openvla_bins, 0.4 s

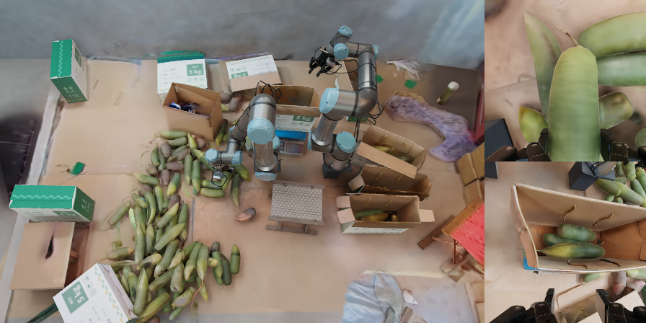R 426 -524 2025, -40 51 76, -92 -24 -32, 50. L -90 62 2098, 23 30 92, -95 -14 28, 57. Camera 2039, 0 -45 -89

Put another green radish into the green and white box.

128 128 128 128 128 128 145 64 52 99 123 135 155 51
